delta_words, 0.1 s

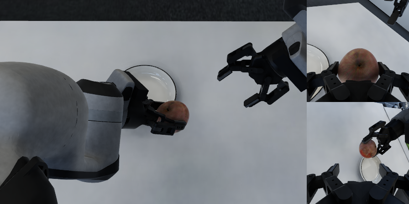R 181 747 425, -68 71 -20, -71 -56 43, 85. L 44 827 400, 79 57 21, 50 -40 -77, 80. Camera 962, 0 88 47, 100 0 0

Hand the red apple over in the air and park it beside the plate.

R left 3 down 2 away 7 tipnear 2 cw 2 tipleft 1 L right 12 up 5 away 15 tipaway 0 close 40
